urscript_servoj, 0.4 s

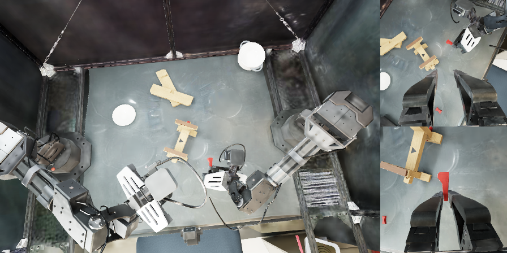R joints 38 15 15 139 -75 -23, -115 -97 110, 59 28 -76, -7 -92 -40, 7. L joints -38 13 -26 39 94 -60, -165 40 340, 40 -50 -77, -85 -52 -11, 25. Camera -222 -22 923, 31 -2 -95, -10 -99 -2
servoj([0.6632, 0.2612, 0.2672, 2.4230, -1.3060, -0.4019]) # right
rq_move(228) # right
servoj([-0.6604, 0.2244, -0.4563, 0.6744, 1.6343, -1.0537]) # left
rq_move(154) # left

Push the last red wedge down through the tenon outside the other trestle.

servoj([0.7210, 0.1743, 0.3656, 2.1187, -1.2387, -0.4080]) # right
rq_move(255) # right
servoj([-0.6385, 0.1714, -0.4151, 0.6509, 1.6081, -0.7070]) # left
rq_move(150) # left
